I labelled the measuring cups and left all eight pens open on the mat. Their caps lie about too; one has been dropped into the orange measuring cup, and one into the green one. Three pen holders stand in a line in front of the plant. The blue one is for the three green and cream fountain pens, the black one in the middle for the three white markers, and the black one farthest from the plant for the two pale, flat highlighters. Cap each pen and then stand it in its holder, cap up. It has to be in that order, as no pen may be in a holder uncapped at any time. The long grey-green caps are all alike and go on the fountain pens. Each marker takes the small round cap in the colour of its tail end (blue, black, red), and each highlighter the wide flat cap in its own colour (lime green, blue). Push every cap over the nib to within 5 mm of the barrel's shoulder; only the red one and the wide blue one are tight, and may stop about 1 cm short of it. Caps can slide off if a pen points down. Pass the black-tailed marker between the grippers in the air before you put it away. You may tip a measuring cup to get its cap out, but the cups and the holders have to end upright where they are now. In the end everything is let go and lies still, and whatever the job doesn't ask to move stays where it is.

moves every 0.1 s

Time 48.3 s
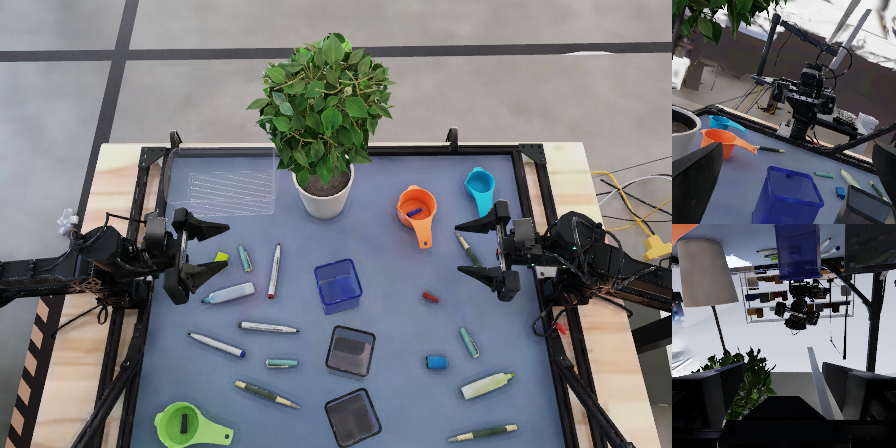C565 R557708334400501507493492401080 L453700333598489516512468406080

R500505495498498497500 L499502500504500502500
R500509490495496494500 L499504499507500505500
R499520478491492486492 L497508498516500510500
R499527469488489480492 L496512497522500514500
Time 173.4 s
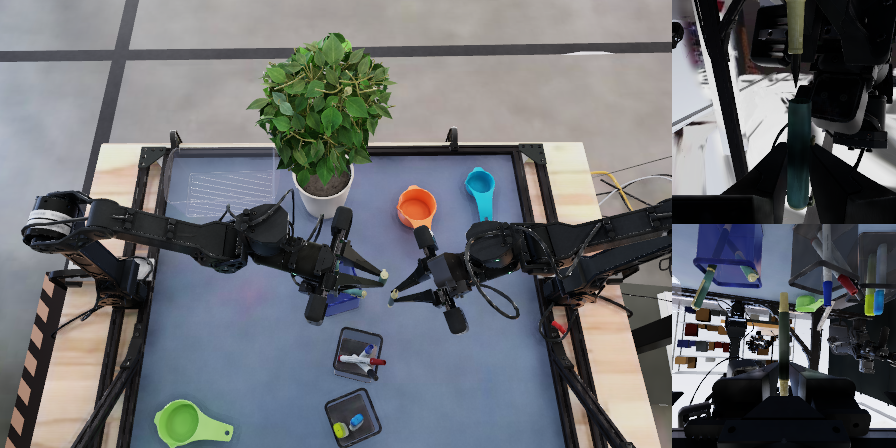C565 R525701308410537477527507404011 L520679309596500472528491596011

L501497500
hold
hold
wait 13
L501499499
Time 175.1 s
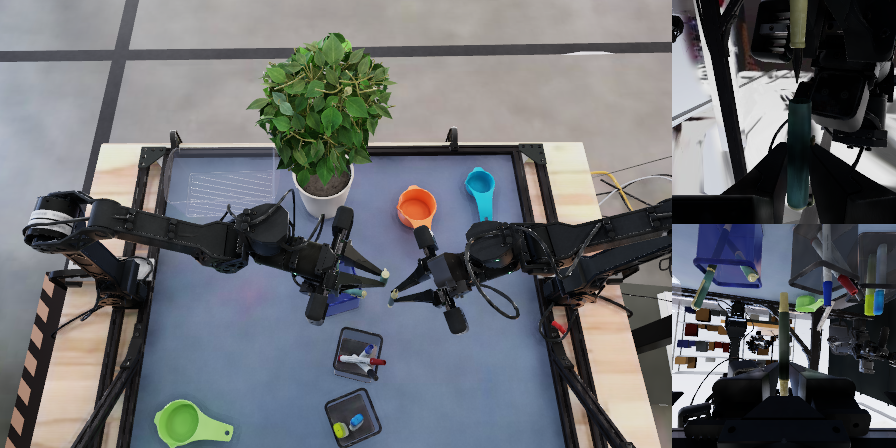C565 R525701308410537477527507404011 L520678309596499472528493596011

L503499499
L507498498
L509497496
L511496496
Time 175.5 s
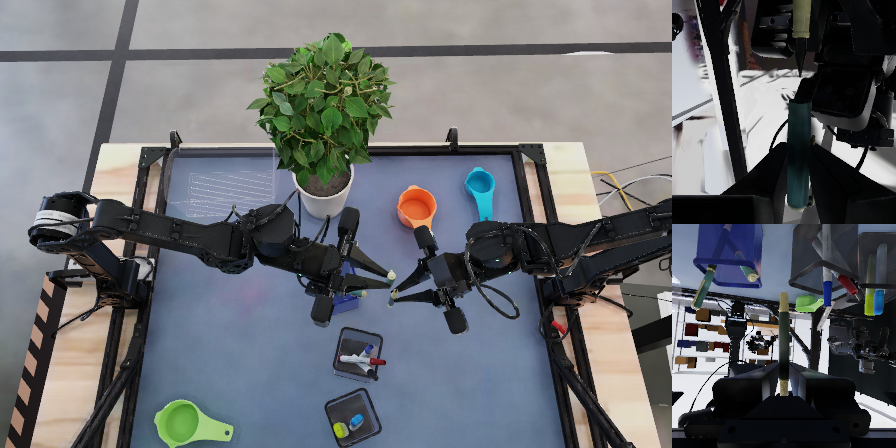C565 R525701308410537477527507404011 L523677307596499471529493596011

L513497497
L510500497
L507503498
L504507499
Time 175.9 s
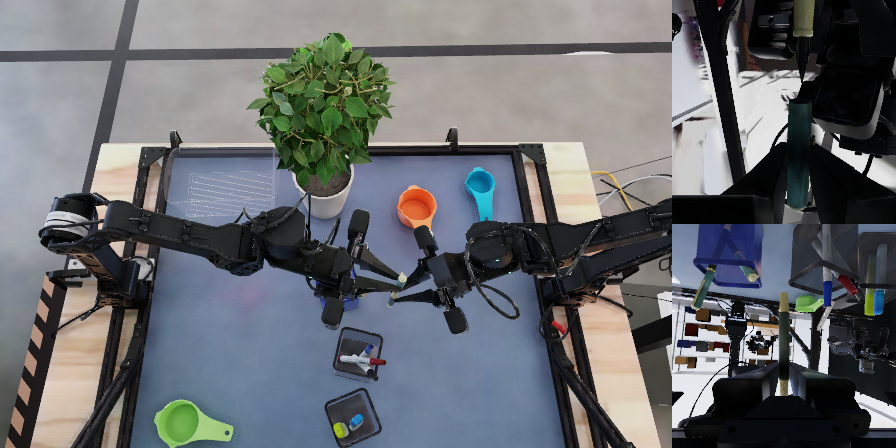C565 R525701308410537477527507404011 L526677306596499471529493596011

L502510500
L501516501
L501519501
L501521501
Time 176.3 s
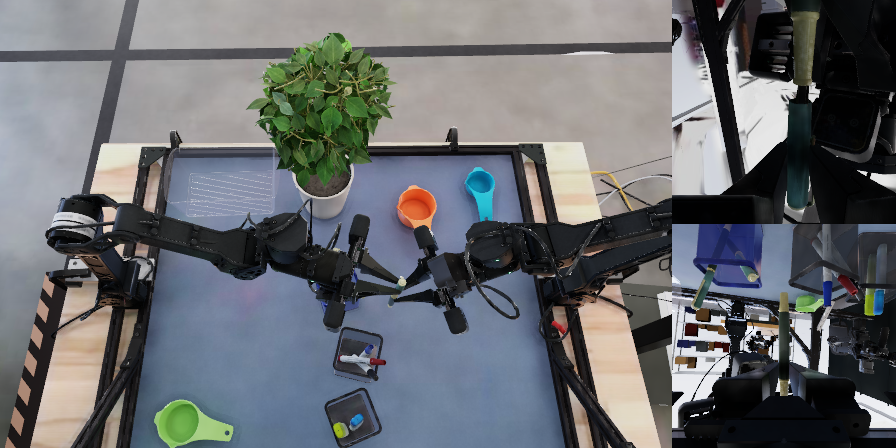C565 R525701308410537477527507404011 L527683307596499471528493596011

L501521502
L501521502
L501522501
L501520501
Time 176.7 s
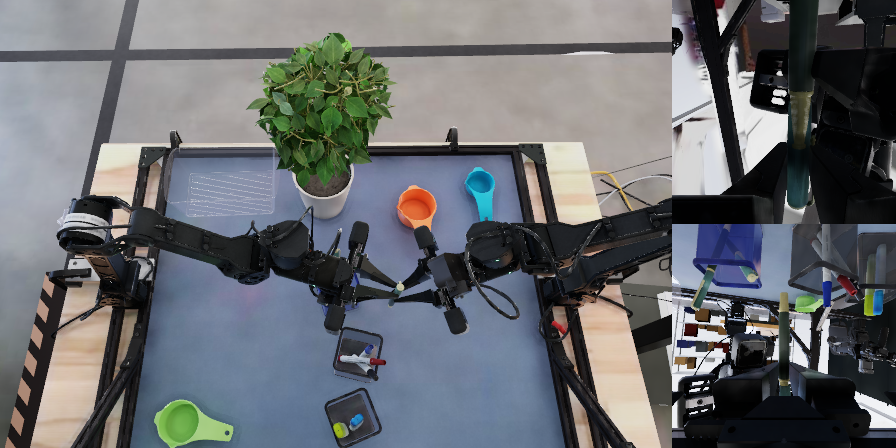C565 R525701308410537477528507404011 L527690307596499471529493596011

L501517501
L501513501
L501513500
L501510500
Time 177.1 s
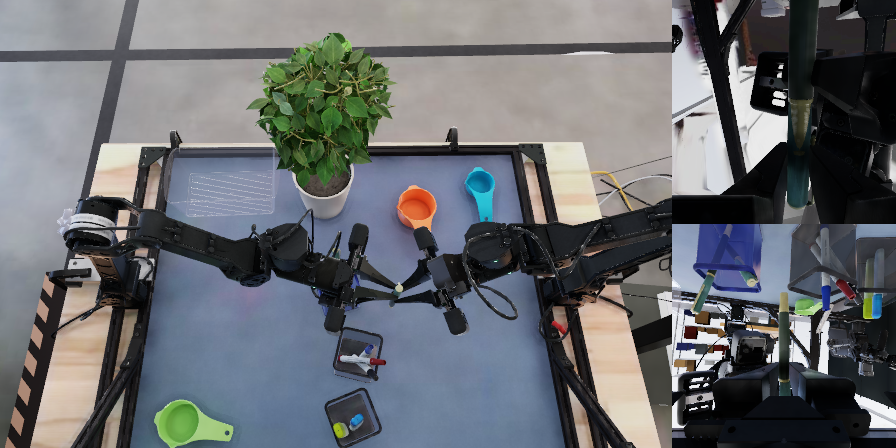C565 R526702308410538477528507404011 L527692307596496471529492595011

R499498500 L501509500
R499498500 L501508500
L500507500
L500508500
L501508501
R500498500 L501508501
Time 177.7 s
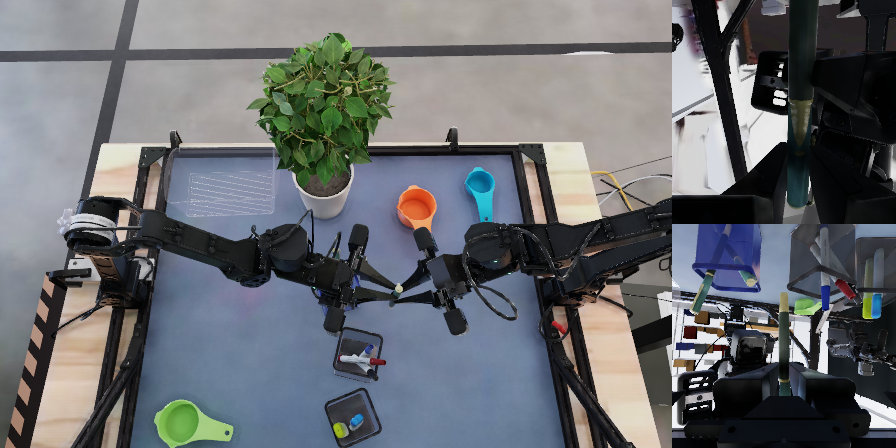C565 R526702308410538477528507404011 L527692307595495471529492595011

L501507500
L501507501
L500508501
L500508500
L501507500
L501505500
L500504501
L500501501
L500498500
L498498500500500502524
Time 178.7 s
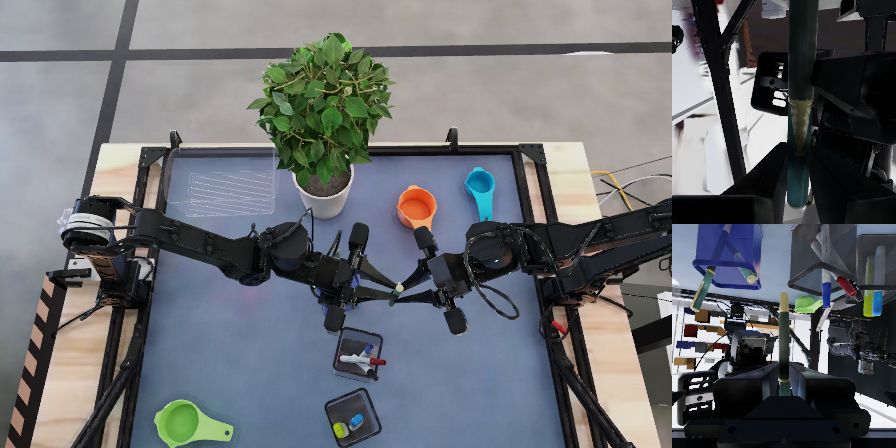C565 R525701308410537477528507404011 L527691307596497471529493595012

L497497501500499501524
R493500501500500499490 L488501503503499501519
R488502503501500497490 L479498505505499499500
R476498507500500495490 L464501507513498498500
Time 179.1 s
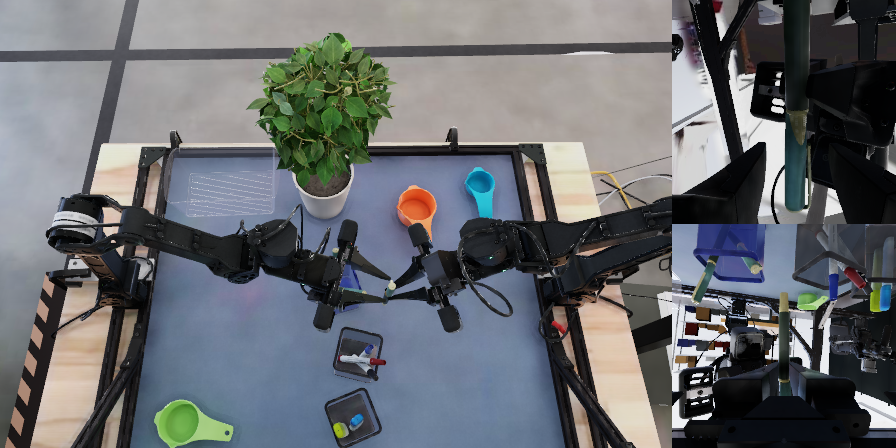C565 R521700309410537477527507404011 L520691309596499472527487595033

R467497509500499494490 L453503509520497497500
R458494510500499493490 L446504509532497494500
R453493512500499493490 L445506509540496493500
R454496513499499493490 L451508508545496493500
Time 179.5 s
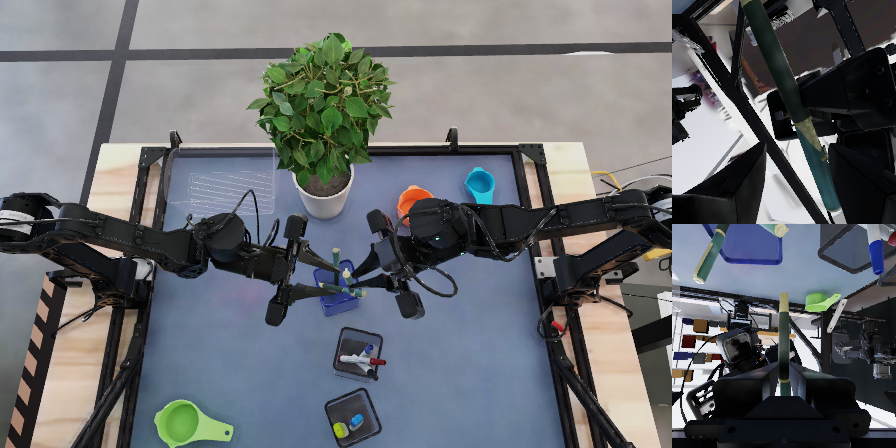C565 R504696314414544476529505404011 L499692313597503476522444580033

R458502512499499493490 L457509508546496494500
R469513509499500494490 L464511508547497494500
R479523507499500496490 L469512507548498494500
R493538505 L472512507548499495500
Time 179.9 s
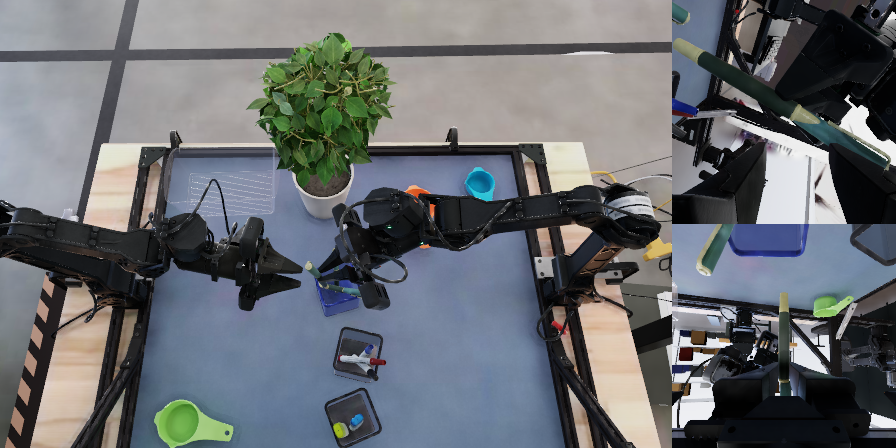C565 R493701317416549475529502404011 L485695316598509482514405528033

R502546504 L473511507547499496500
R507550503 L473512508547499497500
R507547502 L472513508548500498500
R507540502 L472513508548501499500
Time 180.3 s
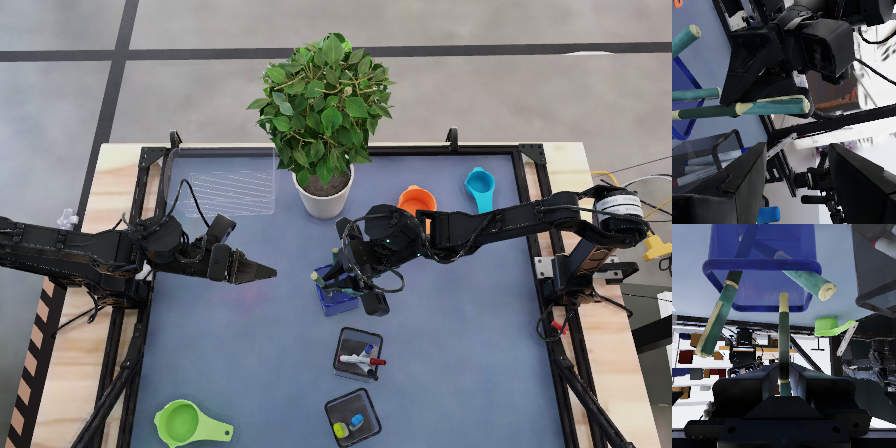C565 R495719319416549475529501404011 L474699319598514489509408463033

R507534502 L472513508548502500500
R505525501 L472513507548503500500
R503518501 L472513507548503501500
R503511500500500498515 L474512507546504502500
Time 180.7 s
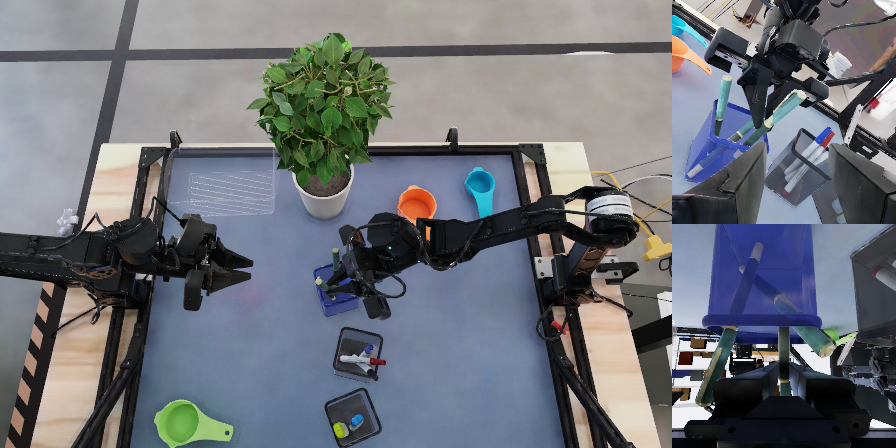C565 R496726319416549475529501404011 L464703322598519494506444417033

R502508500500500498515 L474511507544504502500
R502505499500500498512 L479509506535504502500
R501504500 L484508504527503502500
R501504500 L491505503516501501500
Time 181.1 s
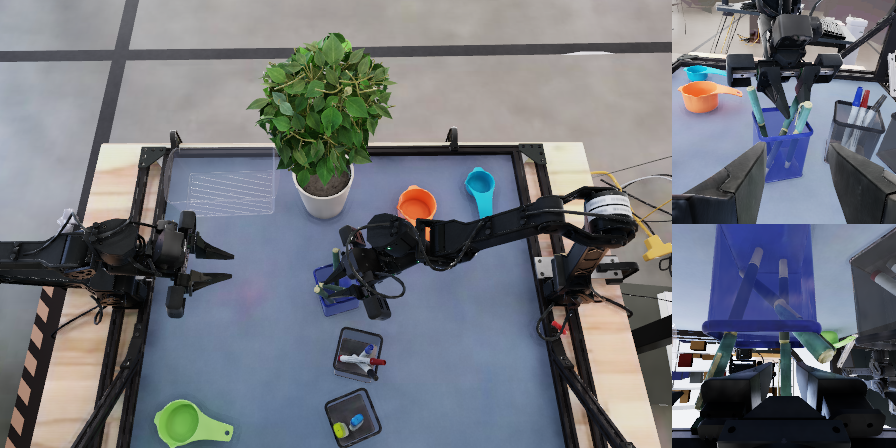C565 R497727319417550475529501404024 L455705324598522499501494400033

R501504500 L495503501509501501500
R502503500 L498501501
hold
hold
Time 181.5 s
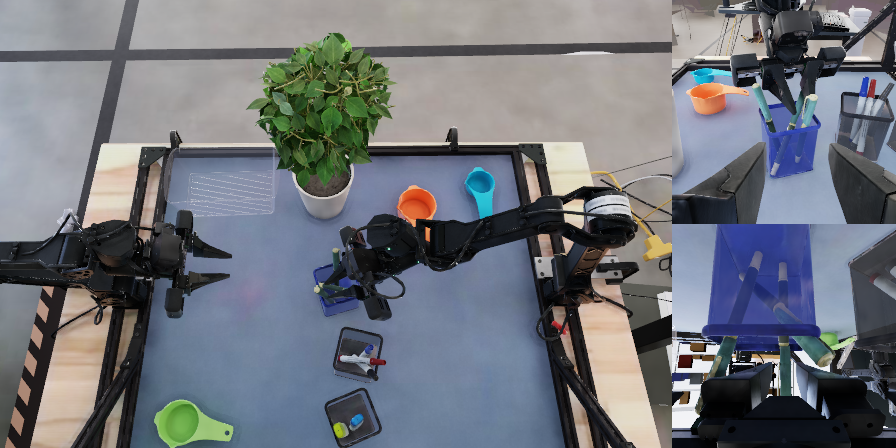C565 R497728319417550475529501404024 L454705324597523501501499400033

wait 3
R502496501
R505492502
R512484503
R518478504
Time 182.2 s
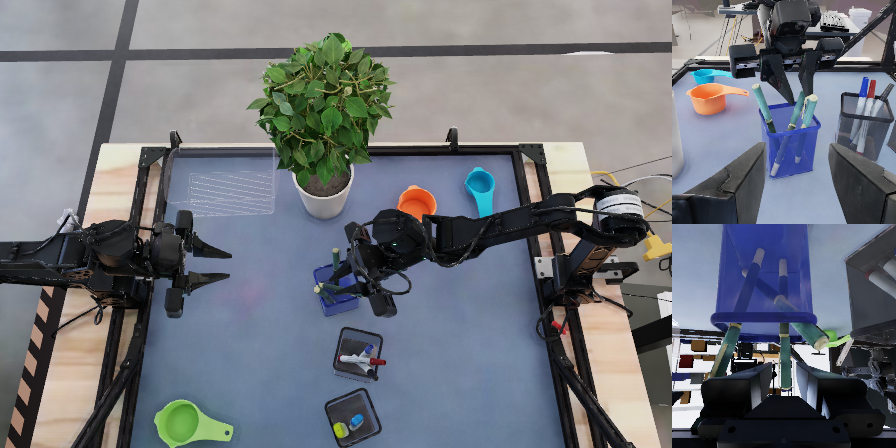C565 R499725320417550475529501404024 L454705324597523501501499400033

R530476505500502502500
R540475506500504504500
R552480506500507506500
R559484505500509507500
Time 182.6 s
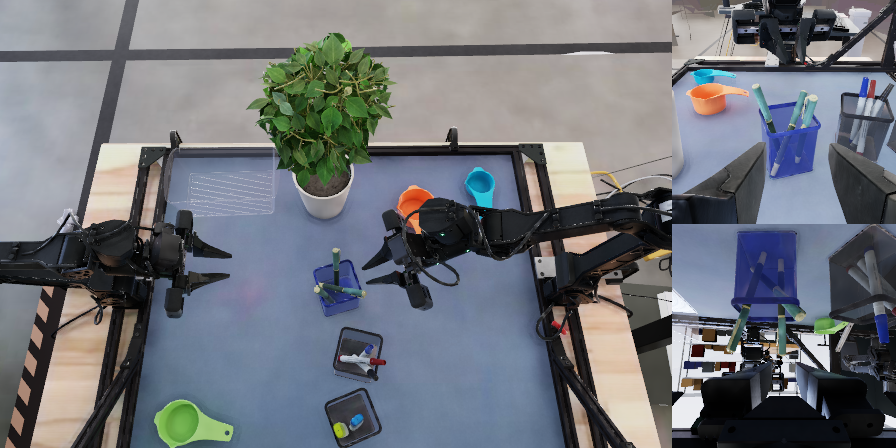C565 R518714322413545481523503403024 L454705324597523501501499400033

R565490504499510509500
R567491504499511510500
R565492504498510510500
R563491504497510510500
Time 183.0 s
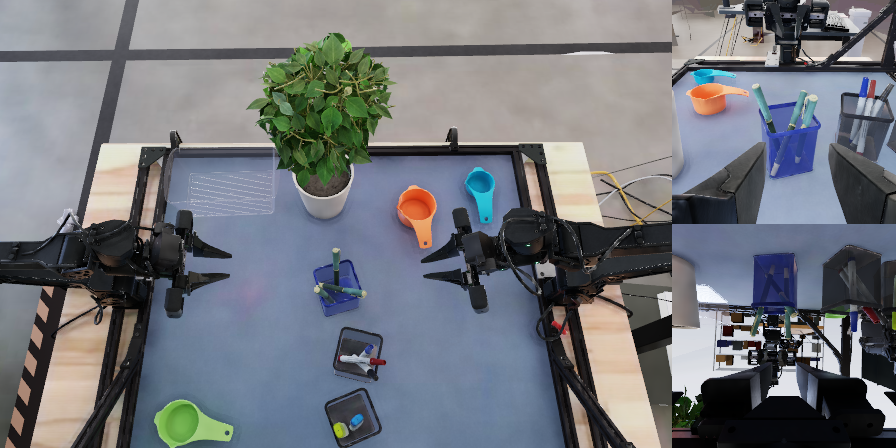C565 R544709324405531494508504400024 L454705324597523501501499400033

R551493503497508509500
R540496502497507507500
R524496501498504504500
R513499501
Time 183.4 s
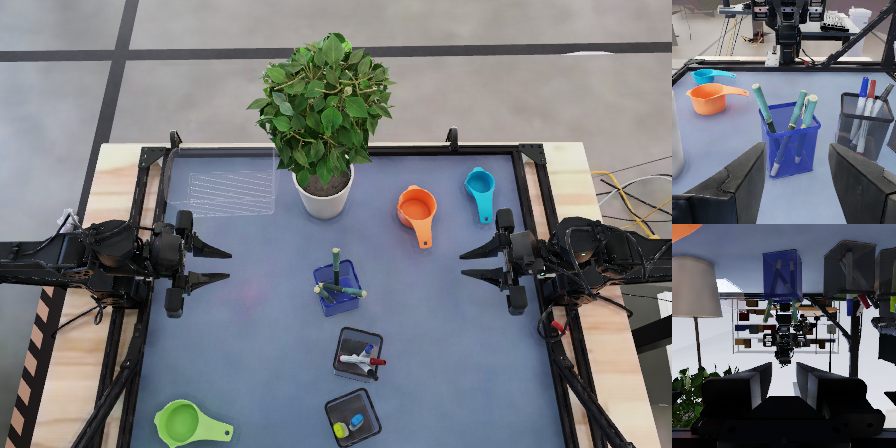C565 R558707325403522501499501400024 L454705324597523501501499400033

R504498500
hold
hold
hold
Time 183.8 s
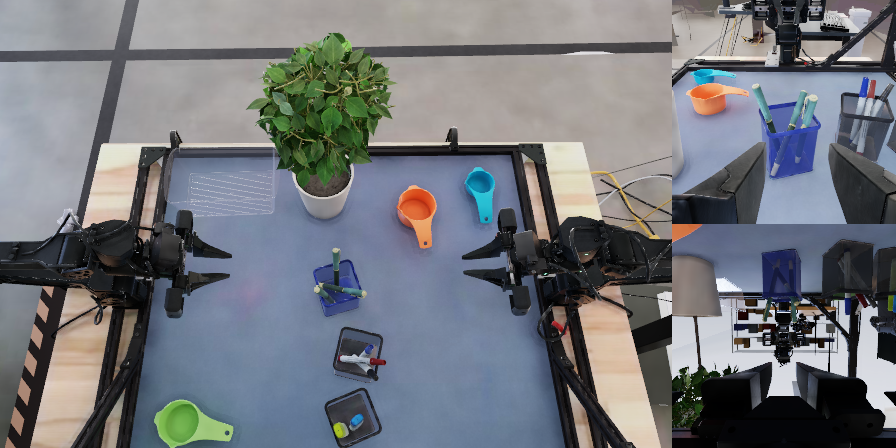C565 R558706325402522500500501400024 L454705324597523501501499400033

hold
hold
hold
hold
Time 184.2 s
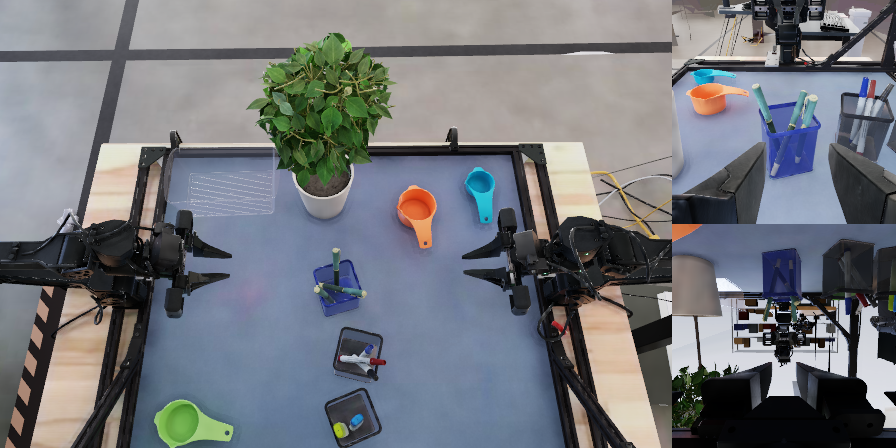C565 R558706325402522501500501400024 L454705324597523501501499400033

hold
hold
hold
hold
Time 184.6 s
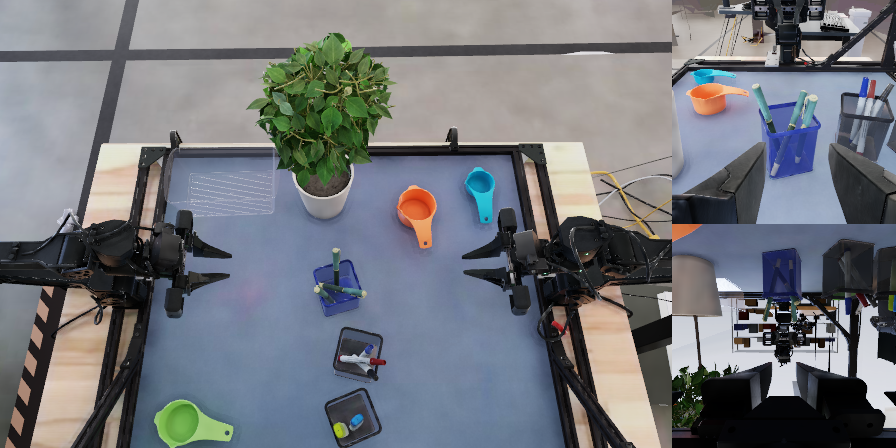C565 R558706325402522501500501400024 L454705324597523501501499400033

hold
hold
hold
